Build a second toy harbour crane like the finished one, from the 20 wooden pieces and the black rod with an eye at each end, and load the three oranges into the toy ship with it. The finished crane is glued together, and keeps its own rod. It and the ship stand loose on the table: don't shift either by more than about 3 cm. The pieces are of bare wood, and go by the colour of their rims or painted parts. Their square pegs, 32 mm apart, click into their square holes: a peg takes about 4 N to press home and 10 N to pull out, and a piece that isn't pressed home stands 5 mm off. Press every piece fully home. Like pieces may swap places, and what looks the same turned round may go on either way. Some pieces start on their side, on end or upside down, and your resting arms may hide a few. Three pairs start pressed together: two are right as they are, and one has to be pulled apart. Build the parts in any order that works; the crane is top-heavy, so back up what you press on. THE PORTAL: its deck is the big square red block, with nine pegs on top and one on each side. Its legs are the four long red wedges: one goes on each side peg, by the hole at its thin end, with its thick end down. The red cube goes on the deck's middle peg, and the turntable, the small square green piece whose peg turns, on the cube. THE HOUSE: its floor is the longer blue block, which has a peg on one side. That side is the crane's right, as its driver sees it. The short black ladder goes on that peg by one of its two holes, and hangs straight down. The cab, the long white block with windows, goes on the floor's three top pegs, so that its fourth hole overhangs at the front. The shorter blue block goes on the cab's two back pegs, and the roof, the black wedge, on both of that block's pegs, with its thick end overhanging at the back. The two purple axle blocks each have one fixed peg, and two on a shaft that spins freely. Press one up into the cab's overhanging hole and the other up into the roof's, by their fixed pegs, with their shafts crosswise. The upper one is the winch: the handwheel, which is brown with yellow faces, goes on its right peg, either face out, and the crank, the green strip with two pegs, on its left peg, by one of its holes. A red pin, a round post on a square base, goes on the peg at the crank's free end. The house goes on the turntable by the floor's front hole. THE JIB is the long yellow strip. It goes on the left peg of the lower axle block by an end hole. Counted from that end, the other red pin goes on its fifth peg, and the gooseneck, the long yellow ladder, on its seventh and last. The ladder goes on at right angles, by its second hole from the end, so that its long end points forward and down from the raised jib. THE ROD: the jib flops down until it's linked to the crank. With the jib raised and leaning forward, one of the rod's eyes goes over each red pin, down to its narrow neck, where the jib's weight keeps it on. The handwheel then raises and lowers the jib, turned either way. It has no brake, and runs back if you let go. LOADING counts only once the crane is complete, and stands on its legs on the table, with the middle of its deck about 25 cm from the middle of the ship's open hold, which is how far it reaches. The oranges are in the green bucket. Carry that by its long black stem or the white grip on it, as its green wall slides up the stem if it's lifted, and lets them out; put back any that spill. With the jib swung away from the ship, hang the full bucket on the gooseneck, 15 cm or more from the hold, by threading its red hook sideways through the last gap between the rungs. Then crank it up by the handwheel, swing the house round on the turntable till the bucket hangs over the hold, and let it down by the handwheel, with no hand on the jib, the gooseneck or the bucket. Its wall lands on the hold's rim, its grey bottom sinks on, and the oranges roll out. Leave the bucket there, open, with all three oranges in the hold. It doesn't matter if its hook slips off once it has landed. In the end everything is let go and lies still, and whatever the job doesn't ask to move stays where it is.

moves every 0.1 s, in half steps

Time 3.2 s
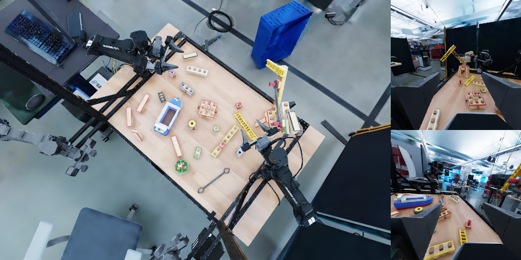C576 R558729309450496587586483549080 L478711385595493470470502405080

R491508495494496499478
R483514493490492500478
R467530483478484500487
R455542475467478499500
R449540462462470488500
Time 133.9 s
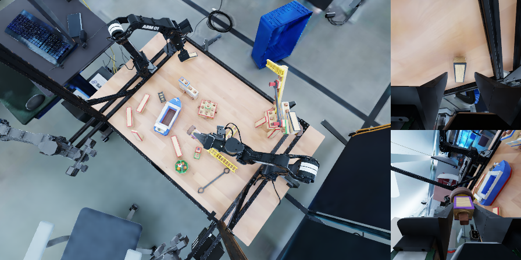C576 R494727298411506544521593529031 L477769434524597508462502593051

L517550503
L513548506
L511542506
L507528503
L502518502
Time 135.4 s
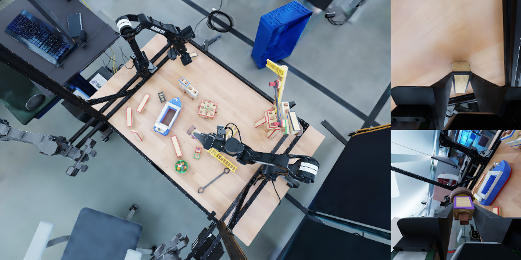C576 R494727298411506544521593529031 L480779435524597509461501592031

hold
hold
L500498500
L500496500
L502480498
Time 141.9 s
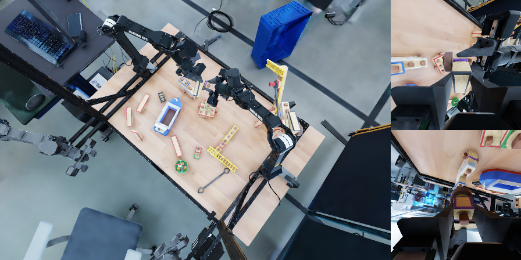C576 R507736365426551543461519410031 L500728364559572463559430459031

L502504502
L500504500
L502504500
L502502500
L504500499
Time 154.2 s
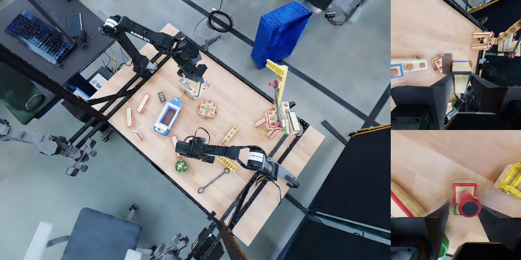C576 R497781278500600500597500474043 L502731365560572464559430459031

R500500500500500500460 L508506497510510484490
R498498502500500500464 L512508498522516470490
R500500500500500500470 L516510497530522459490
R500498500500500500470 L514510500535522452490
R500494500500500500470 L510508500537520452490
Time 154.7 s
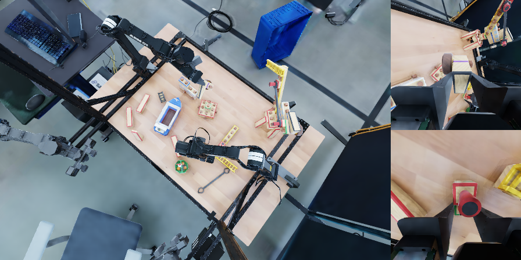C576 R497781278500600500596500474031 L505733364574559467528428436031

R499478506502502500490 L504504501528514463490
R495462509502504502490 L502502502520508476490
R490448540510522511490 L500498502508504489490
R489442567517538518490
R490440601524556524490
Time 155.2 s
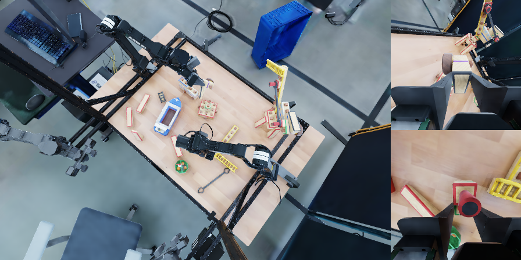C576 R495770287493599509590510457031 L505733364580551469513433427031

R491440617527566530490
R500436626528572534490
R508434624528572534490
R520430620526570534490
R527426617526570536490
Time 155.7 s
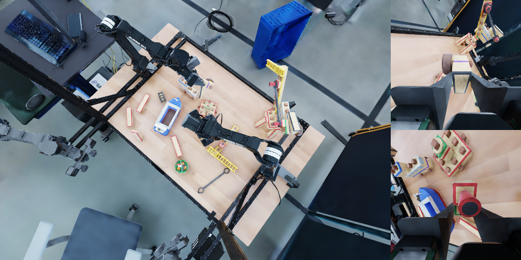C576 R497754318481589541543545421031 L505733364580551468513433427031

R538422611527568540490
R544420608525568541490
R552420597525564541490
R557422588524560539490
R544442562519542529490
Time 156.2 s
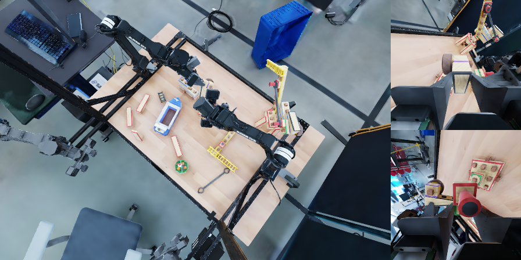C576 R509736342485571569480566427031 L505733364580551468513433427031

R531458542511528520490
R515480516506512509490
R505492505
hold
hold
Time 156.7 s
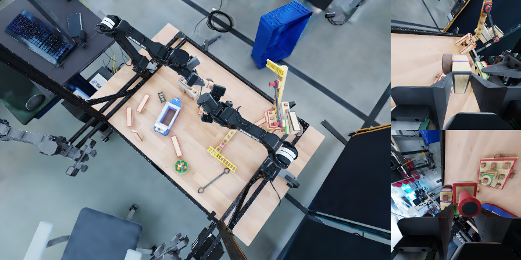C576 R512732346486567573469567432031 L505733364580551468513433427031

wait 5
R503498506
R504496512500502500490
R506488523500504502490
R507484533
R510484537500504502490
R510486535500504502490
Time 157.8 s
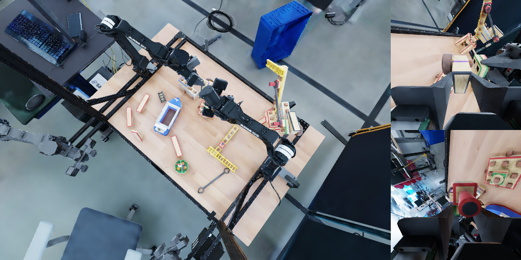C576 R514729353488567573467567433031 L505733364580551468513433427031

R506492527
R503496518
R500500510
R499506506
R499506506
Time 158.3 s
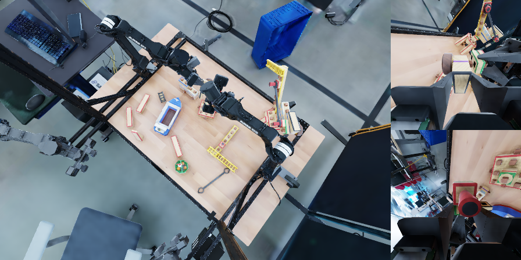C576 R514728357488567573466567434031 L505733364580551468513433427031

R499506506
R497508507
R497506507
R499504506
R499504504
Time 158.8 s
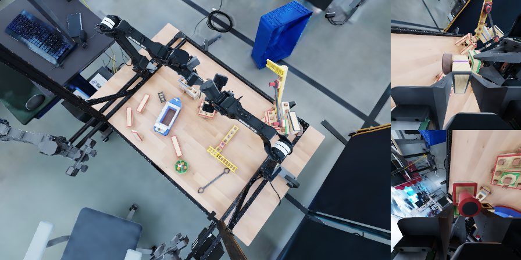C576 R514730358488567573466566434031 L505733364580551469513433427031

hold
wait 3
R498502500
R500504502
R501508504500500502490
R499510506503498504490
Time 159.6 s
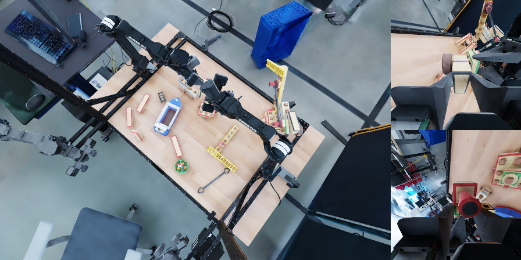C576 R514731359488566574465567434031 L505734365580551469514434426031

R499514508
R502514510
R499510508
R499508504
R500506502
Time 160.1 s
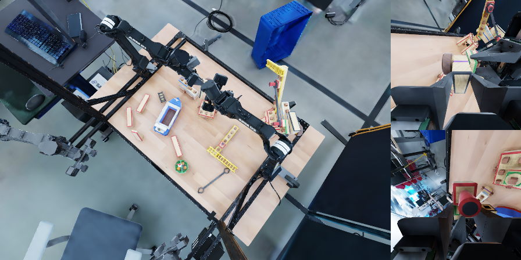C576 R514732360486566574465567434031 L505734365580552470515434426031

R500504502
R500506500
L502496498
R500504500 L502496498
L502496498
L502496498
L500494498
R500500498 L500496498
R499496496 L502496498
R499488492498502498490 L502496498
R500484488495504495490 L500496498
